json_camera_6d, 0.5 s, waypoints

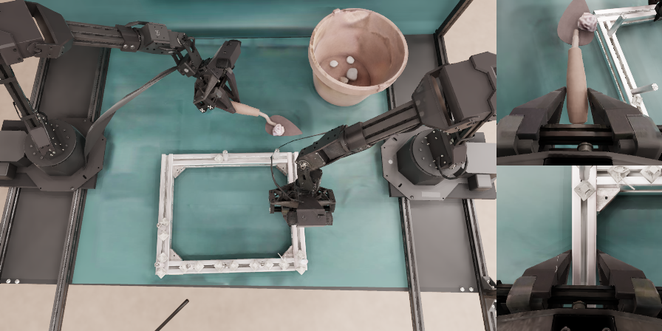R 123 143 873, 0 76 65, -100 1 -2, 30. L -34 -156 898, 62 57 54, -30 80 -51, 27. Camera 895, 1 -31 -95
{"right": {"position": [0.123, 0.143, 0.873], "rotation": [0.023, 0.650, -0.760, -1.000, 0.012, -0.020], "gripper": 0.030}, "left": {"position": [-0.034, -0.156, 0.898], "rotation": [0.728, -0.155, -0.668, -0.301, 0.803, -0.514], "gripper": 0.027}}

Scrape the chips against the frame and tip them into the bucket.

{"right": {"position": [0.123, 0.143, 0.873], "rotation": [0.024, 0.648, -0.761, -1.000, 0.013, -0.020], "gripper": 0.000}, "left": {"position": [-0.032, -0.162, 0.891], "rotation": [0.717, -0.155, -0.679, -0.304, 0.808, -0.505], "gripper": 0.016}}
